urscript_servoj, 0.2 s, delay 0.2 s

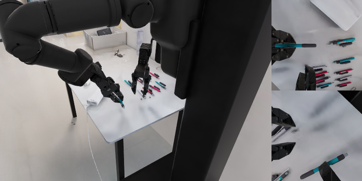R joints -49 -21 101 -122 51 57 88, 222 55 49, 3 6 -100, 65 75 7, 44. L joints -19 88 -68 -134 103 20 16, 204 179 58, 18 -52 -83, -18 -85 50, 11. Camera -522 504 617, 73 -42 -54, -49 -87 1
servoj([-0.8521, -0.3598, 1.7590, -2.1372, 0.8911, 0.9962, 1.5364]) # right
rq_move(152) # right
servoj([-0.3315, 1.5295, -1.1874, -2.3357, 1.7959, 0.3504, 0.2793]) # left
rq_move(230) # left

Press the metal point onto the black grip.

servoj([-0.8892, -0.3332, 1.8183, -2.1362, 0.8598, 1.1045, 1.5571]) # right
rq_move(151) # right
rq_move(255) # left
